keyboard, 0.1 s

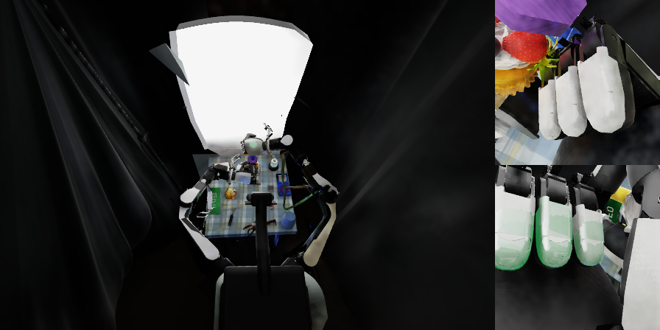R 26 961 775, -9 88 48, 97 -2 23, 0, tips 50 89 64, 57 73 72, 27 85 -5, 45 78 -12, 57 80 -32. L 27 1125 728, 40 65 64, 85 0 -53, 55, tips 35 -114 75, 40 -35 83, 18 -76 6, 34 -76 -8, 49 -75 -21. Camera 1256, 0 84 55, 100 0 0

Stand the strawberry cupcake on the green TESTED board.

R> d1 r1 L> x44
